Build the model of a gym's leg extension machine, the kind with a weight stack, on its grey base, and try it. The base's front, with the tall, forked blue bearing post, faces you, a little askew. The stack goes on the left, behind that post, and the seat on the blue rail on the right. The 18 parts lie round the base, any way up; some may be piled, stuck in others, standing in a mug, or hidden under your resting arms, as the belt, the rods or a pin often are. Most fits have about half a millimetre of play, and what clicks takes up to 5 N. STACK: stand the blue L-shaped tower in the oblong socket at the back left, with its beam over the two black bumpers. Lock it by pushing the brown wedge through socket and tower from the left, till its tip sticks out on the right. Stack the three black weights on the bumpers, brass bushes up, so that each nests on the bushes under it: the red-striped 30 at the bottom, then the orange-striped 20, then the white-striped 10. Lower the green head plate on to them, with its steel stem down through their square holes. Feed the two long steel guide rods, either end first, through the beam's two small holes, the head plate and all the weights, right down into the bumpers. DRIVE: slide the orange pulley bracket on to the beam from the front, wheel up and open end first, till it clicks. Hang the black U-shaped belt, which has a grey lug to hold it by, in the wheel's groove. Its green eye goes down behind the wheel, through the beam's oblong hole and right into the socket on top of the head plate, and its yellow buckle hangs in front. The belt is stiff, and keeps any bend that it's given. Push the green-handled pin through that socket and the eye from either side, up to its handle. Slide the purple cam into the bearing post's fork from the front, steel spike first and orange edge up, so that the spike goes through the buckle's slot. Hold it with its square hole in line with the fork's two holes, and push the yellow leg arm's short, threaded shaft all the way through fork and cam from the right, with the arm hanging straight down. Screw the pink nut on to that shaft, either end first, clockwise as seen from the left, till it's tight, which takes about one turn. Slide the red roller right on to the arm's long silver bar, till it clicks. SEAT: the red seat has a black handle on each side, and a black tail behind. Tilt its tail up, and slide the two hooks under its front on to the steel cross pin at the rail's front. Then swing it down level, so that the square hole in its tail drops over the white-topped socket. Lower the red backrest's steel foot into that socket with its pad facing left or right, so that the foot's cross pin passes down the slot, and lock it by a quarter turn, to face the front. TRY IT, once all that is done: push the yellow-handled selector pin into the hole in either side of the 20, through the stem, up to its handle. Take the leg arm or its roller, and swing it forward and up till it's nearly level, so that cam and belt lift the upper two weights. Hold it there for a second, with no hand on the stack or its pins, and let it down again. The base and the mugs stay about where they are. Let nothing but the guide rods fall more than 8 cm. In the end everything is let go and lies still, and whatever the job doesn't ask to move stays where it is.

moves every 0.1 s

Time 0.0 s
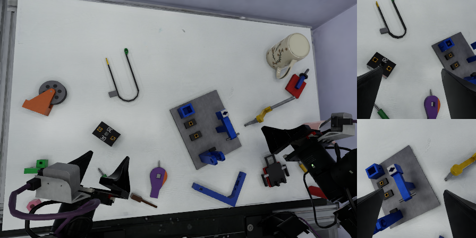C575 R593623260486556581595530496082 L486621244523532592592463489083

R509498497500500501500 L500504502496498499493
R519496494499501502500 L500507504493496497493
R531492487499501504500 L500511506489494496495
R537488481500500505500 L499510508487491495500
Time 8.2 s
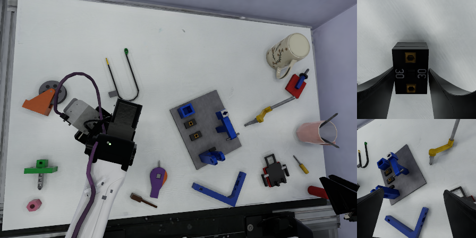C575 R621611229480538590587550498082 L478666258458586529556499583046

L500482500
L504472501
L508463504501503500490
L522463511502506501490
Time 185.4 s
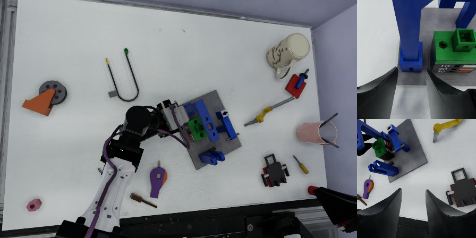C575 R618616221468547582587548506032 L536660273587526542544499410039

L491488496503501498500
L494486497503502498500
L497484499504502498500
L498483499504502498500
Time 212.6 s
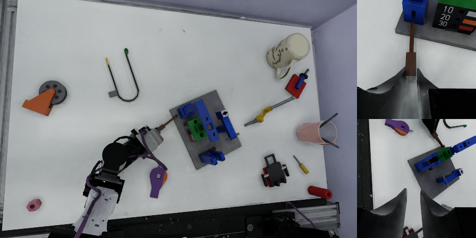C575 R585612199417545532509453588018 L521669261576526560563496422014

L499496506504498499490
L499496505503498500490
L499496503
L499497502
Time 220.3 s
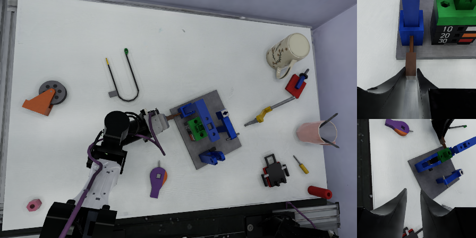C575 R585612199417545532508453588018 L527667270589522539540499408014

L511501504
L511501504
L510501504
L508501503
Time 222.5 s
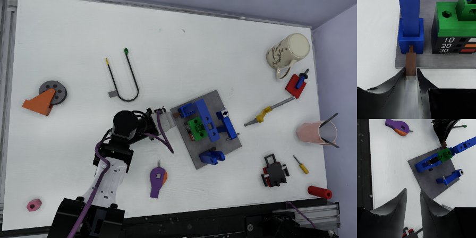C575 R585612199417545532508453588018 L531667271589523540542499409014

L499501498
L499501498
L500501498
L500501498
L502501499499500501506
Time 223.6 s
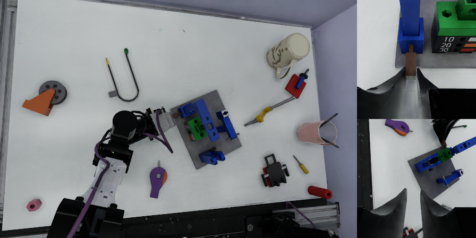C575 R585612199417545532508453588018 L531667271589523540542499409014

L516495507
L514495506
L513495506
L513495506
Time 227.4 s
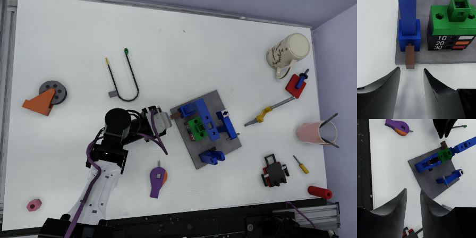C575 R585612199417545532508453588018 L528662269590523537539497408032

L487508495499497502500
L487508496499497502500
L487507496499497502500
L488505498500497502500
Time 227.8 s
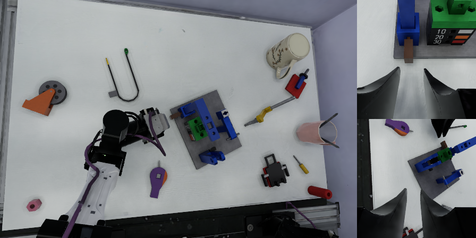C575 R585612199417545532508453588018 L526664268589525538540496408032

L493501500
L497501500
L499502501
L499502501
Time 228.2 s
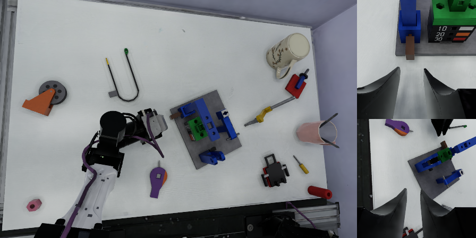C575 R585612199417545532508453588018 L525664268589525539540497409032

L499502501
L499502501
hold
hold
hold
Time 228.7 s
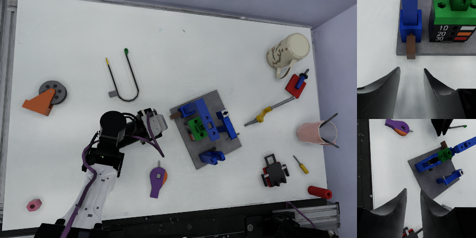C575 R585612199417545532508453588018 L525664268589525539541497409032

hold
R499501511500503499518 L497490501499497500500
R497502521499506498518 L493480503499493500500
R498504535499509498514 L488466503498489499500
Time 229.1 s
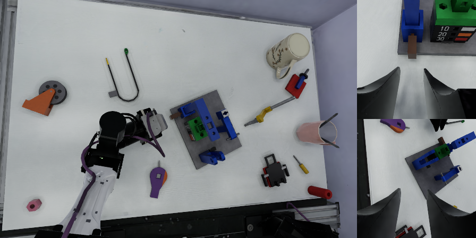C575 R586613203420547536513454588035 L524661268587526542544498410032

R498504541499508498500 L484456503498486498500
R498502542500506500500 L482456501496485498500
R502499540501503502500 L480461497493484498500
R505497538502502504500 L480466493491483498500
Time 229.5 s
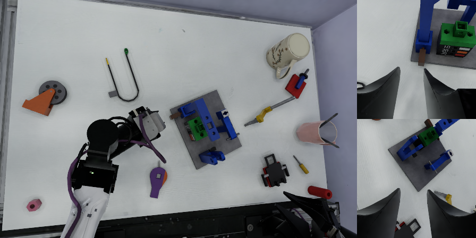C575 R588616217427551546524456587036 L519645268581523554555499417032

R509496539503503505500 L479468492491482497500
R504495525503499504500 L484480494492487497500
R507495523504499504500 L482482491492486497500
R512495524504500505500 L481483489491485496500
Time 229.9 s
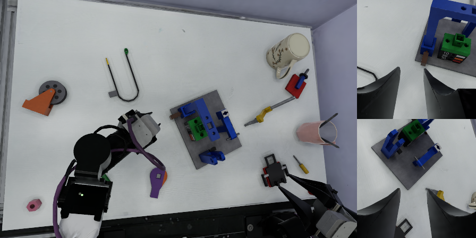C575 R592616227429549551531456584036 L513635266574523564566496425032

R521495531504504506500 L478475485491483496500
R514496523503501505500 L483478489494487496500
R515496520504500505500 L482480487494487495500
R519494518506500505500 L480482485493485495500
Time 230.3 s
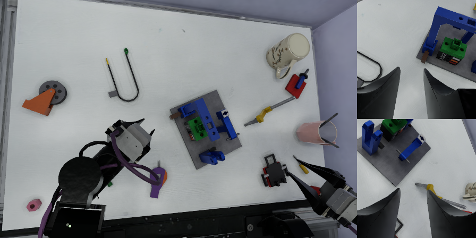C575 R600616236432546558539456581036 L508627261566522572575492434032

R528493523507503506500 L477477480494483494500
R519495517505501505500 L482480485496487495500
R519495514505500505500 L483485486496488495500
R522494512507501506500 L484493487494488495500
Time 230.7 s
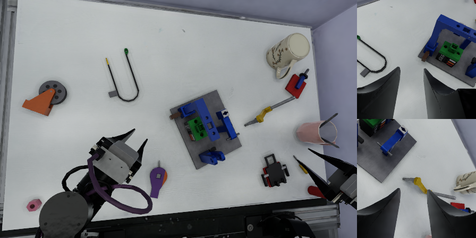C575 R609616243435542564547455576036 L503619255557520579582489444032

R533492514508504506500 L482491484494487494500
R538494514509505506500 L484487484497488494500
R536495511508504506500 L487490488497490495500
R536495509509504506500 L490498493495492496500
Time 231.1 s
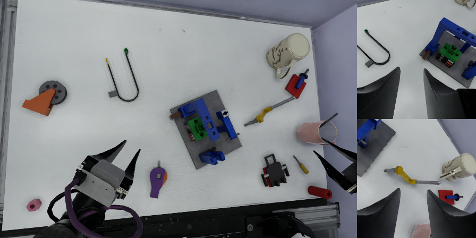C575 R623616248442535574557453567036 L499615249550518585586485452032

R536497505509505507500 L493503498495494497500
R536500502509506507500 L496501501496496497500
R537502500508507507500 L498499503498497498500
R536505498507507507500 L499498504
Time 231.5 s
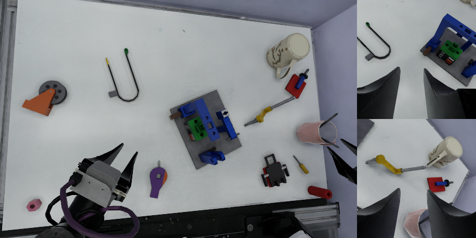C575 R638618250450529582567454557036 L497616247547521586588483455032

R535508496507508507500 L499497504
R534511493506509507500 L500496504
R521506495505505505500 L500496504
R520508493504506506500 L500495503
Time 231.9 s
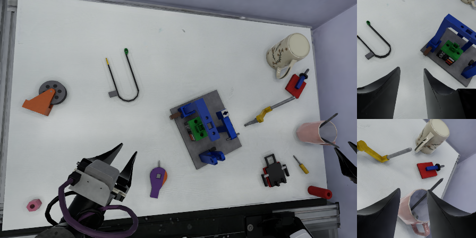C575 R650623249460525588575454547036 L497616248547521586588481457032

R520513492503507508500 L501494502
R523519488502510510500 L500493502
R518514491502508509500 L500493502
R513510492502506508500 L501492501
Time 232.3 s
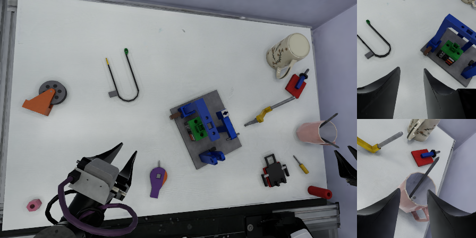C575 R657629246469523592582458538036 L497616248546521586588481457032

R509507493503505507500 L501493501
R508509492502505508500 L501494501
R507510492501505508500 L501497501
R505506494501503507500 L500498501
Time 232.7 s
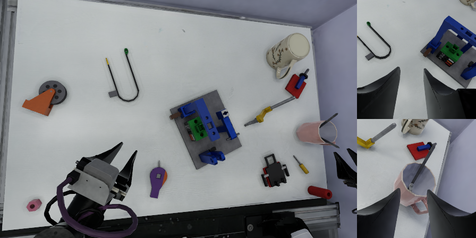C575 R661633244474521594586461532036 L497615248546521586588481457032

R503503495502502506500 L500498500
R502504495501502506500
R500504494501502506500
R500504494501502507500
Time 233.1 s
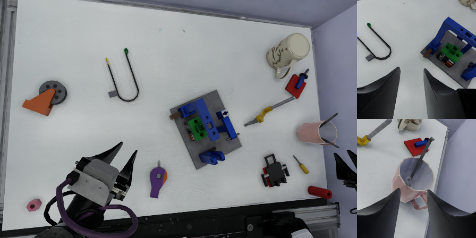C575 R663635243477521595588462529036 L497615248546520586588481457032

R501505494501502507500
R500503495501501506500
R498501496502500505500
R496500497502499505500
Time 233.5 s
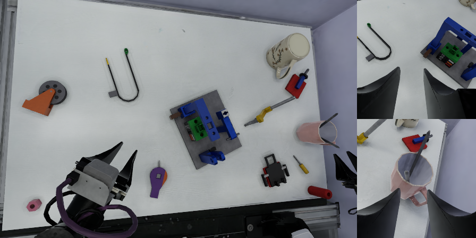C575 R665636242479521596589463527036 L497615248546520586588481457032

R495499497502499505500
R495498498501499505500
R495498498501498505500
R495499498501499504500
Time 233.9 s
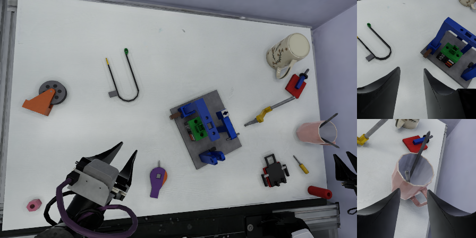C575 R664636242479519596590465527036 L497615248546520586588481457032

R496499498501499503500
R497500499
R498500499
hold
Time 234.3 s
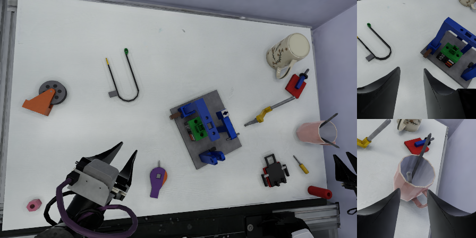C575 R664636242478518596590466527036 L497615248546520586588481457032

hold
hold
hold
hold
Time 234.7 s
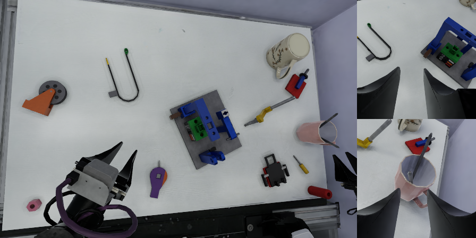C575 R663636242477518596590467527036 L497615248546520586588481457032

hold
R498504507
R495507513499500500500
R495509519
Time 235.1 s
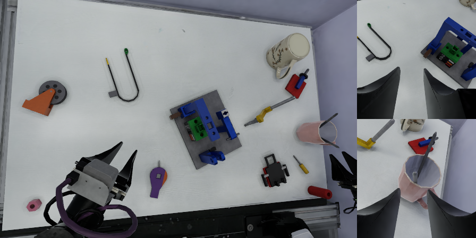C575 R661638243476518595591470529036 L497615248546520586588481457032

R500505521
R506502519501503496500
R509502516501504496500
R509502515501504497500
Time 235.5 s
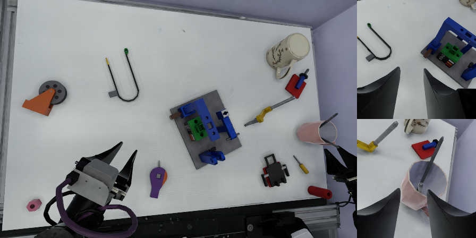C575 R659640247475518595591470530036 L497615248546520586588481457032

R508501514501504497500
R507501513501503496500
R506501513500503496500
R506501513500503496500
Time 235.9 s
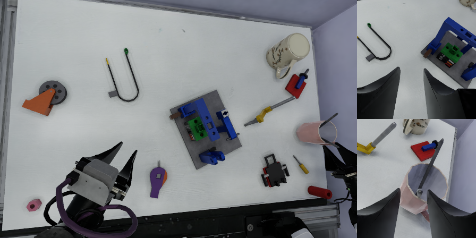C575 R659641250475518595591470530036 L497615248546520586588481457032

R506501511500503497500
R508500509501503497500
R508500506501503497500
R507500505501503497500
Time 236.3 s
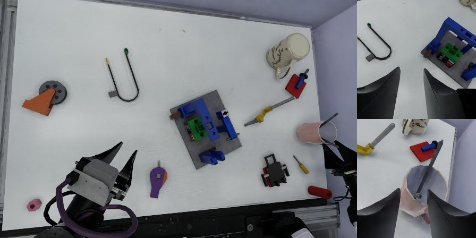C575 R659641251475518595591470529036 L497615248546520586588481457032

R506500505501503497500
R506499505500502497500
R505499504500502497500
R504498503
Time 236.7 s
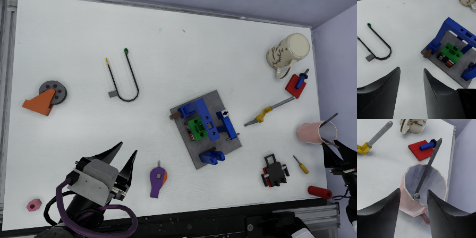C575 R660642252477519596591470528036 L497615248546520586588481457032

R503497502
R502497502
R501497501
R501497501
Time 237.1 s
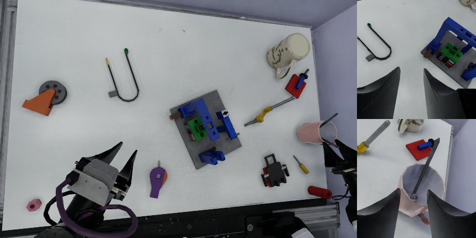C575 R660641252478519596591468527036 L497615248546520586588481457032

R501497501
R501497501
R501497501
R501497501
R500497501
R500498500
hold
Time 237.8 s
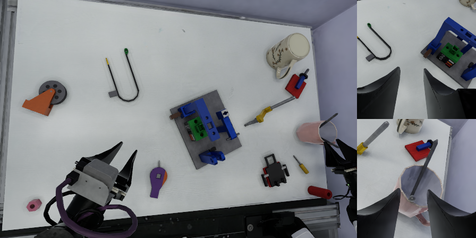C575 R661641252479519596591468527036 L497615248546520586588481457032

hold
hold
R499501499500499500463
R499501499500499500463
R499501499500499500476
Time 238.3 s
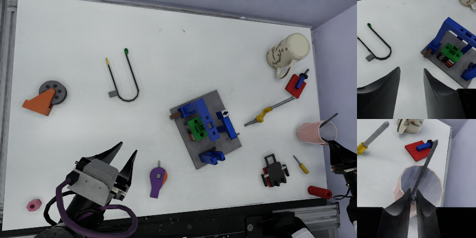C575 R661641252478519596591467527007 L497615248546520586588481457032

R499501500500500500494
R499501500500500501493
R500501500500500501493
R500501500
hold
R500500500
hold
R499491496
R497483493
R494472489
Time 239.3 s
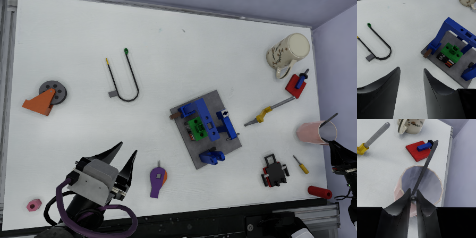C575 R660639252478519596591468527007 L497615248546520586588481457032

R491464486
R490462484
R489465483
R488469483
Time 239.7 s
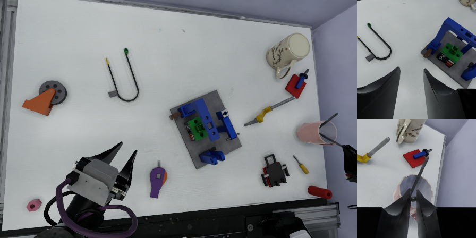C575 R659627248479517596590466526007 L497615248546520586588481457032

R487470483
R487470484
R488469484
R487469490497498502493
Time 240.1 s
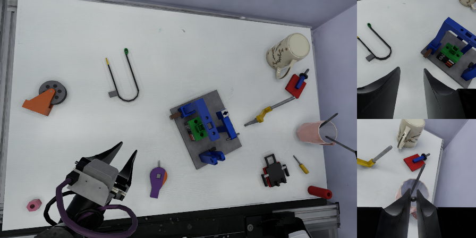C575 R657616244479518596590466526007 L497615248546520586588481457032

R486469495496498503493
R483471506494497505493
R481476514491496507493
R474477525486497509493
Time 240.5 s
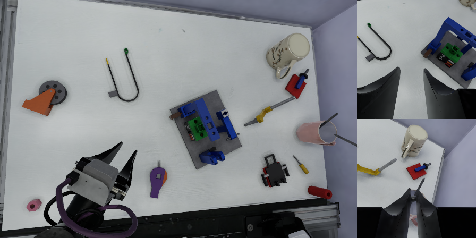C575 R652604247473520594589467532007 L497615248546520586588481457032

R472477533481499511493
R471484534480501510493
R473490530481504508493
R477499526482507507493
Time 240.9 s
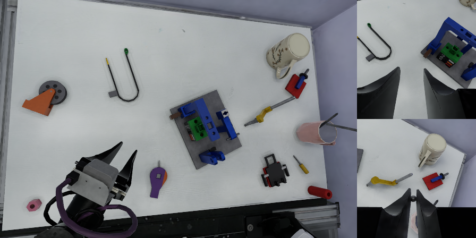C575 R641597259463532587588480544007 L497615248546520586588481457032

R476500524484507505493
R475497524487507504493
R474495524489507503493
R472493522490507502493
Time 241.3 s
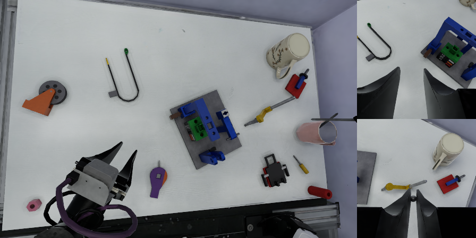C575 R629596267461542582588490547007 L497615248546520586588481457032

R471492522492507501493
R471492520492508500493
R470493518493508500493
R469492516495508499493
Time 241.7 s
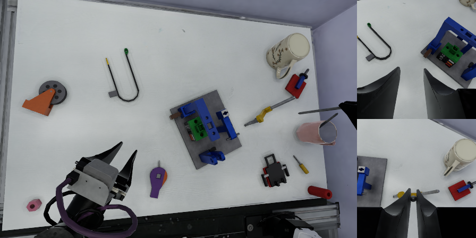C575 R618595273460547578588494548007 L497615248546520586588481457032

R468492515496508499493
R467491513497508499493
R466489512497508500493
R467489511498508500493
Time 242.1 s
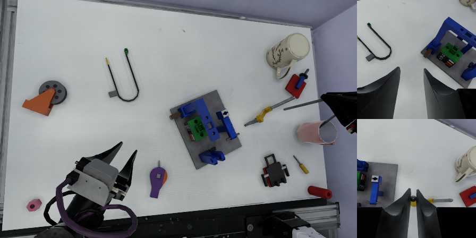C575 R602594278460552576588497548007 L497615248546520586588481457032

R466489508499508500493
R465490506499508500493
R465489505500508500493
R465488504501508500493
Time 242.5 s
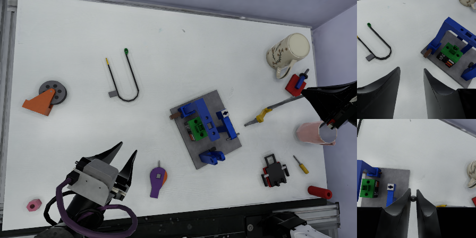C575 R588592279460554574588499548007 L497615248546520586588481457032

R465489502501508500493
R465489500502508500493
R465488498502508501493
R465488497503508501493
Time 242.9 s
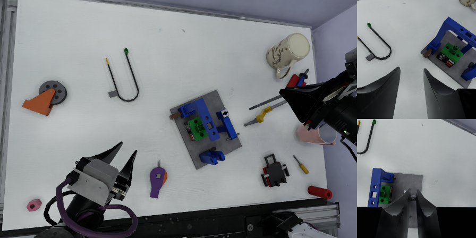C575 R573591278460555573588499548007 L497615248546520586588481457032

R466488496503508501493
R466488494504508501493
R466489492504508502493
R468489491504508502493
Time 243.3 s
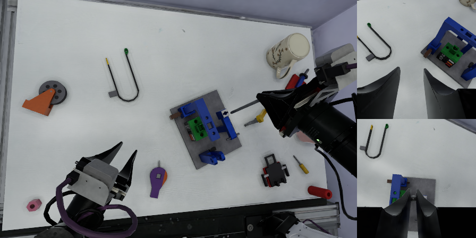C575 R558590274460555573588500548007 L497615248546520586588481457032

R472489491504508502493
R477488493504508503493
R484490494504508502493
R492490498504508502493
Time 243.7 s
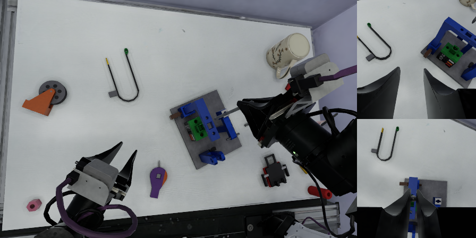C575 R548590270459554574588501548007 L497615248546520586588481457032

R497495500504508502493
R500498502504507502493
R501501502505506501493
R501500502505505501493
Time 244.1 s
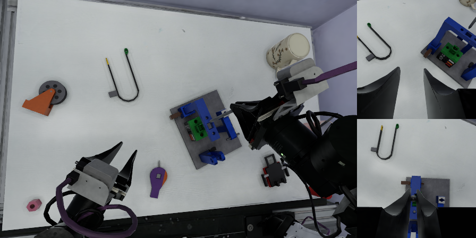C575 R546594269462556573589500546007 L497615248546520586588481457032

R502495502506505503493
R504487502508505504493
R505487503508505505493
R506487502508505505493
